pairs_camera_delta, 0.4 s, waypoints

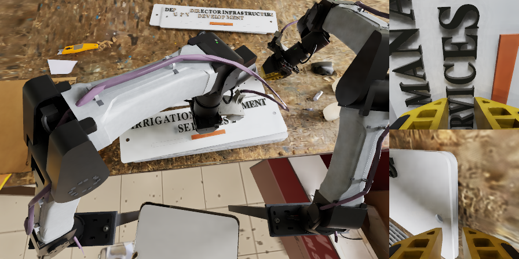R 246 -187 647, -59 39 70, 79 11 60, 17. L 23 -18 519, -5 39 92, 21 91 -37, 22. Camera 554, 2 -36 -93

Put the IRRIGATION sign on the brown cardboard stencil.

R: position x=+0 y=+0 z=+0 grip=+1 | L: position x=-121 y=-31 z=+0 rotation rx=+1.8 ry=-10.3 rz=-28.4 grip=-15
